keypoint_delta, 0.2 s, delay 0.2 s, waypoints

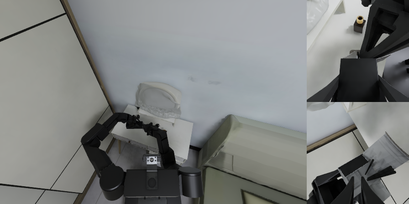R -94 1005 537, -67 44 60, 4 82 -57, 10. L -136 1003 551, 70 71 1, 3 -2 -100, 50. Camera 1206, 0 78 63, 100 1 0

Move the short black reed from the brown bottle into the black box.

R547522495486448505486464515 L502500500499501505499501496
